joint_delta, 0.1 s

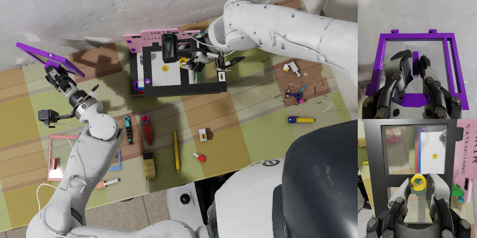R joints 41 -95 -55 -77 42 -30 23, 440 103 261, 0 54 -84, 98 -18 -12, 26. L joints 49 -28 -19 -93 -65 -29 61, 523 489 215, 86 51 -6, 6 1 100, 11. Camera 209 171 1185, 8 -1 -100, -25 -97 -1

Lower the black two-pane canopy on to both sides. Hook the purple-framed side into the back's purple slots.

R501501501499500500498474 L522520492493455425413489
